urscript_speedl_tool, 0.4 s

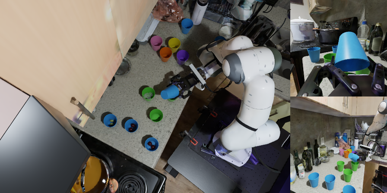R 150 1285 402, -84 -2 -54, -54 0 84, 78. Camera 1424, 0 96 28, 100 0 0

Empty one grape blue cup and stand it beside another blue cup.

speedl(in_tool([0.000, 0.000, 0.000, 0.00, 0.00, 0.00]), a=5)
rq_move(143)
